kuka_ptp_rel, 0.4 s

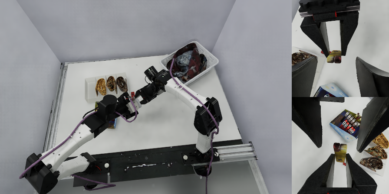R joints 34 105 94 -56 -27 93, 293 22 189, 3 56 -83, 79 49 36, 23. L joints -43 66 49 -7 11 30, 264 41 219, 53 -75 -39, -83 -39 -39, 66. Camera -128 -1 987, 48 -3 -87, -9 -100 -2

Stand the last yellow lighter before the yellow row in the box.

R: PTP_REL {A1 0.00, A2 0.01, A3 0.00, A4 0.07, A5 0.01, A6 -0.02}
R: GRIP(11.8)
L: PTP_REL {A1 -0.06, A2 0.00, A3 0.00, A4 0.05, A5 -0.08, A6 -0.01}
L: GRIP(24.4)
